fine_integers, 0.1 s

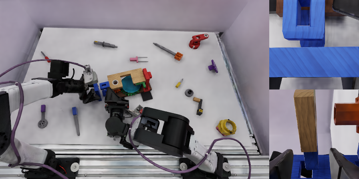R 303 89 83, 100 -4 0, 0 0 -100, 39. L 321 157 50, 24 -82 -53, -96 -28 0, 60. Camera -2 3 704, 46 -3 -89, 0 -100 3
30341,8879,8294,-11878,12421,-12425,3939,32074,15680,4993,18590,-14029,10403,6005

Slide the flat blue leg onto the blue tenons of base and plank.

31006,8940,8383,-12004,12241,-12457,4008,32075,15680,4993,18590,-14029,10403,1872
